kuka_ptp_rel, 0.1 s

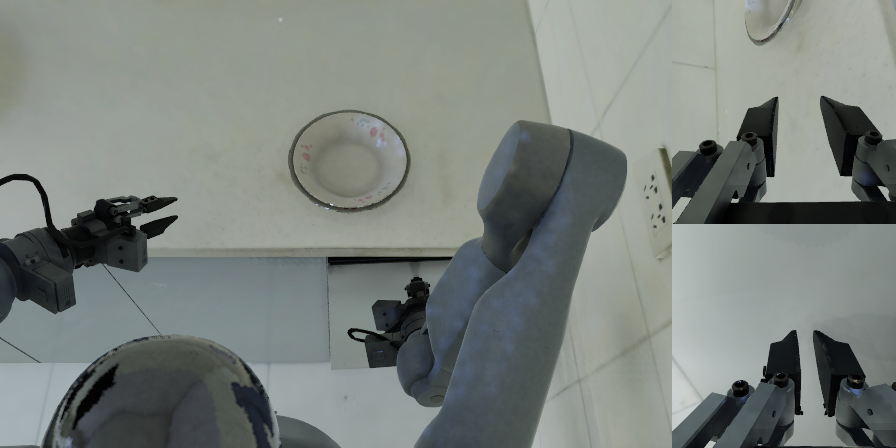R joints -127 -73 33 133 75 -27 60, 411 -242 267, 71 -5 -70, 69 20 69, 13. L joints 33 9 0 -137 -22 3 22, 417 149 521, 63 -60 -50, -57 8 -82, 30. Camera -17 -101 1327, 46 1 -89, 2 -100 0

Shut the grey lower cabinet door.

R: PTP_REL {A1 -0.28, A2 -0.60, A3 -0.17, A4 -0.35, A5 0.20, A6 0.51, A7 0.08}
L: GRIP(29.5)
